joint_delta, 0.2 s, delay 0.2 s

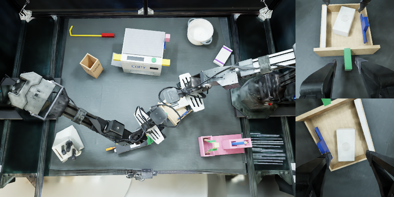R joints 2 -4 42 5 40 -19, -22 -157 61, -6 20 -98, 95 32 0, 60. L joints -25 34 4 66 48 -110, -91 -64 39, 47 -60 -65, -78 -62 1, 33. Camera -236 -4 906, 25 0 -97, -1 -100 0

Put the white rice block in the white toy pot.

R500500500500500500500 L485422525404544713505
